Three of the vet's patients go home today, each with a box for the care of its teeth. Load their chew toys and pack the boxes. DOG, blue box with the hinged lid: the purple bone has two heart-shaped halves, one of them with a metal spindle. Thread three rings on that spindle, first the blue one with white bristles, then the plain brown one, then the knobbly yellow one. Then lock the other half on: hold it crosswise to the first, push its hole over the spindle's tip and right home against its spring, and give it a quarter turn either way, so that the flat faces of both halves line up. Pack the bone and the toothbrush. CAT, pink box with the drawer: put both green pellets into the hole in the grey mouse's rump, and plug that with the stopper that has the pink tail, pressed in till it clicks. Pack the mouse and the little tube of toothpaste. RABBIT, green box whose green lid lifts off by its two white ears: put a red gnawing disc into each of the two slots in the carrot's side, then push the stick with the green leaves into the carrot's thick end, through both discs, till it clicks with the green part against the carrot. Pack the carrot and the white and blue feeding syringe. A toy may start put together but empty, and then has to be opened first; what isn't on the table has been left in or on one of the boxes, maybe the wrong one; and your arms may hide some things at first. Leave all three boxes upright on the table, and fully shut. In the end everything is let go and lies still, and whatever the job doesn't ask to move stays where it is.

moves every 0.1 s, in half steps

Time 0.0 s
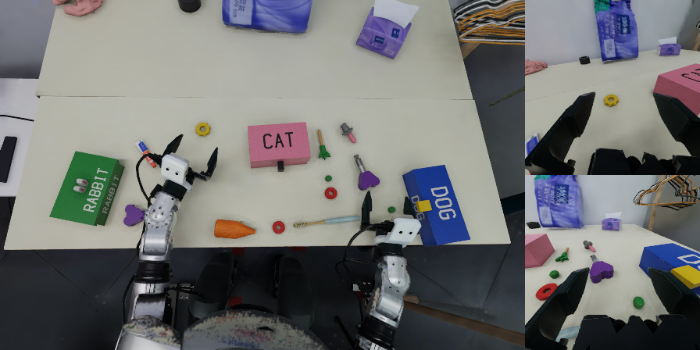C574 R580659288514518597599499486082e554646200 L472653315537512592593505463082e454646225

R500488500500500500487 L500488500
R500478500500500500487 L500478500
R500458500500500500477 L500456500
R503444497500502500483 L496442498
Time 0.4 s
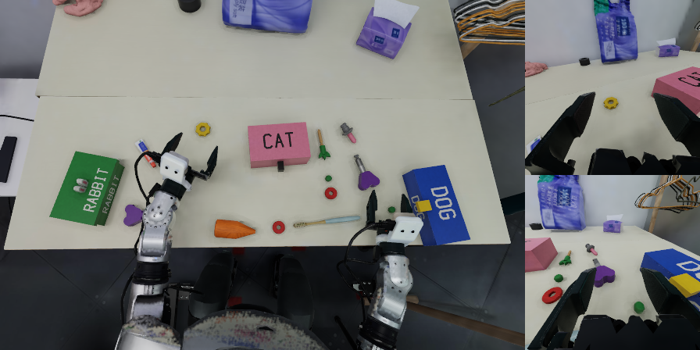C574 R579654289513518597599499487058e555646200 L472650315537513592593505462082e452645225

R503448497500502500477 L474446490496498500493
R503458497499502502485 L452456480491496500493
R503478497499502502492 L431478473486494502489
R505488498 L425494468482494501492
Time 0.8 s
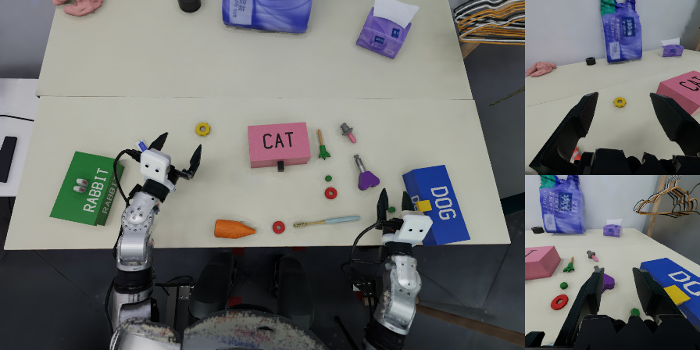C574 R579648288514519597599499486040e556645200 L464644312534519592593505464071e447643224

R504494500 L420500468482494501500
R504496500 L446498478489494499500
R504494500 L446498478491494500493
R504494500 L437498473488494501493
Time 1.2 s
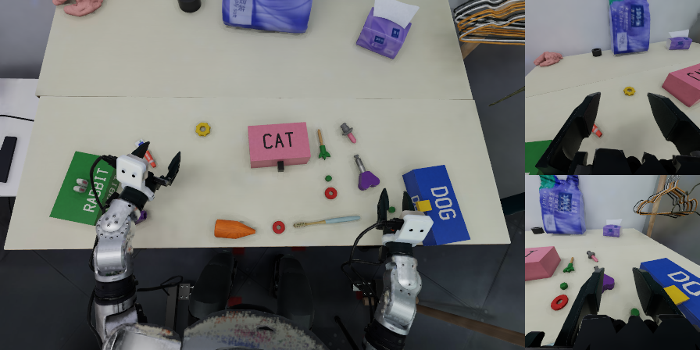C574 R579648288514519597599499486039e556645200 L453645307531527591594503467065e443640221

R504496500 L420502468483494503500
L443496480488494501500
L441500480488494501493
L431504473487492500493
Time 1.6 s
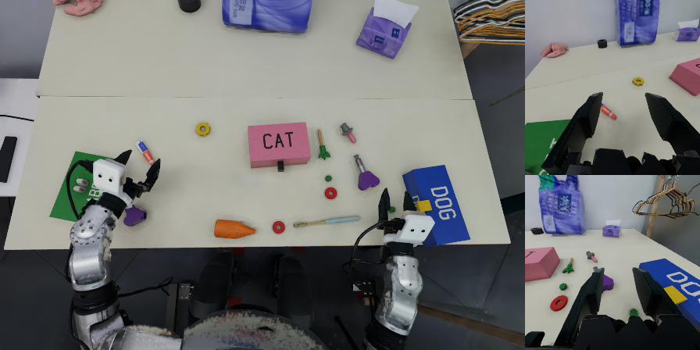C574 R579648288514519597599499486039e556645200 L444645303529534589595502469058e438637218

L414504467483492503500
L439500479488492501500
L438498478488492501493
L429500472487492500493
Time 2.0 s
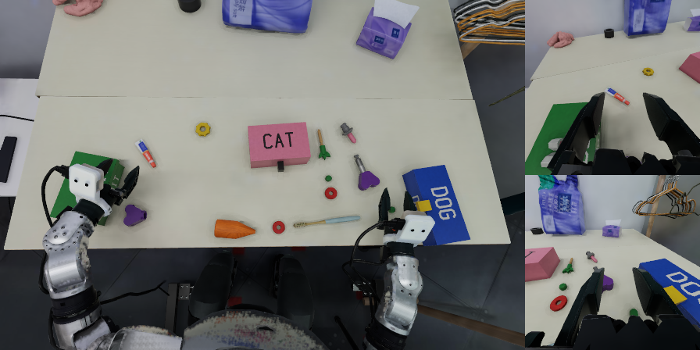C574 R579648288514519597599499486039e556645200 L433646298526542587596501471052e434633216

L413502464484490501500
L438498476489492499500
L441496480491492500495
L439496479490494502495
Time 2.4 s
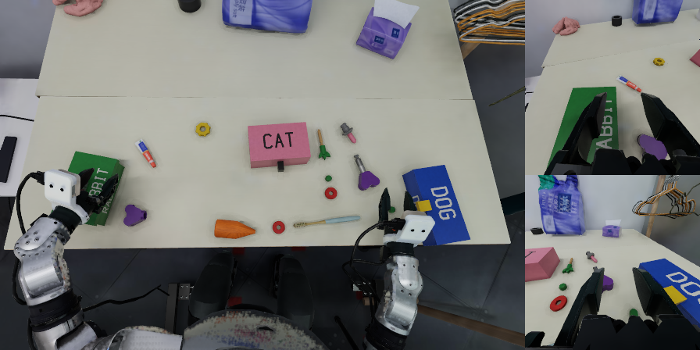C574 R579648288514519597599499486039e557645200 L423647294523550584597499474047e431628214

L434498476489492504500
L445496481492492503500
L453494483494494504500
L457492484496494505500
